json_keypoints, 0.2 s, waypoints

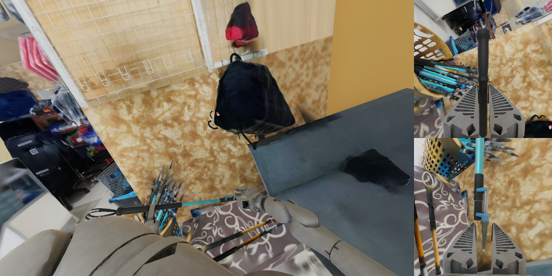R 517 334 500, 41 77 -48, 58 19 79, 48. L 167 609 682, 61 78 -9, 35 -16 92, 27. Base. Head 35 27. Camera 16 44 1152, 73 58 -38, 51 -82 -26
{"right": {"points": [468.0, 241.3, 557.5, 497.6, 327.7, 472.6, 536.7, 340.5, 526.4]}, "left": {"points": [93.3, 515.2, 692.8, 175.2, 605.4, 703.4, 158.8, 613.1, 660.1]}, "base": [0.0, 0.0, 0.000], "head": [0.611, 0.475]}

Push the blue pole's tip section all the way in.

{"right": {"points": [467.4, 241.9, 557.4, 493.6, 327.6, 468.1, 539.5, 342.7, 532.0]}, "left": {"points": [92.9, 515.6, 693.9, 170.1, 607.9, 691.7, 163.1, 611.2, 673.3]}, "base": [-0.5, 0.0, 0.001], "head": [0.611, 0.474]}
